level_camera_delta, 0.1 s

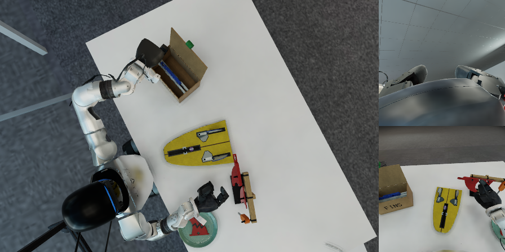R 98 835 -193, 25 -69 68, 96 29 -6, 40, tips -25 57 123, -25 111 123, -53 48 55. L -126 835 288, 9 99 9, 75 -12 65, 35, tips 25 60 122, 30 112 119, 58 47 55. Camera 1049, 0 100 4, 100 0 0

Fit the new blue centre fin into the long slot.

R500500500500500500498t500500500i500500500m500500500 L489507498496500504496t500500500i500500500m500500500
